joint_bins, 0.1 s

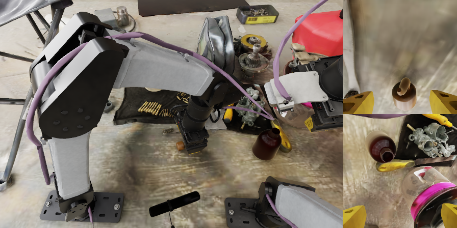R joints -10 56 74 -88 0 -108, 164 -261 239, 32 -6 -95, 94 15 31, 68. L joints -57 110 77 -63 -4 12, 186 -33 41, 0 13 -99, -94 -35 -5, 51. Camera -94 -4 533, 60 3 -80, 4 -100 -1

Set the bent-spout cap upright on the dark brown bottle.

128 128 128 128 128 128 183 128 128 128 128 128 128 137
